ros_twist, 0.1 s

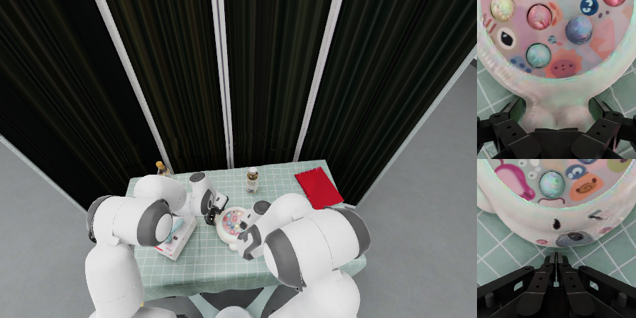R 347 -151 34, 1 0 -100, 78 -62 1, 1. L 487 47 19, -9 -18 -98, -88 47 -1, 85. Camera -62 -66 1130, 64 -1 -77, -4 -100 -3

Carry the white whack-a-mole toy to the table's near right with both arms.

right_twist: {linear: {x: 0.000, y: 0.000, z: 0.000}, angular: {x: 0.00, y: 0.00, z: 0.00}}
right_gripper: {position: 0.000}
left_twist: {linear: {x: 0.000, y: 0.000, z: 0.000}, angular: {x: 0.00, y: 0.00, z: 0.00}}
left_gripper: {position: 0.085}
